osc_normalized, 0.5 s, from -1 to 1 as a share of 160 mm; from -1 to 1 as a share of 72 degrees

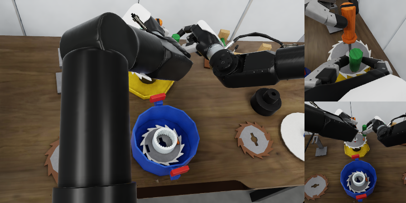R 610 -50 167, 32 75 -58, 93 -37 4, 24, tips -5 121 182, -4 163 178, -14 122 115, -33 124 111, -52 127 109. L 617 9 232, 55 -61 -57, 78 61 11, 24, tips 9 122 179, 8 164 176, 17 124 114, 36 124 110, 55 128 108. Camera 84 181 724, 50 -20 -84, -16 -98 14

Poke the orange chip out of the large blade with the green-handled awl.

[0.031, 0.040, -0.016, 0.000, 0.000, 0.000, 0.99, 0.000, 0.000, 0.000, 0.000, 0.000, 0.000, 0.000, 0.000, 0.000, 0.000, 0.000, 0.000, 0.000, 0.000, 0.000, 0.000, 0.000, 0.000, 0.000, 0.000, 0.000, 1.00, 0.000, 0.000, 0.000, 0.000, 0.000, 0.000, 0.000, 0.000, 0.000, 0.000, 0.000, 0.000, 0.000, 0.000, 0.000]
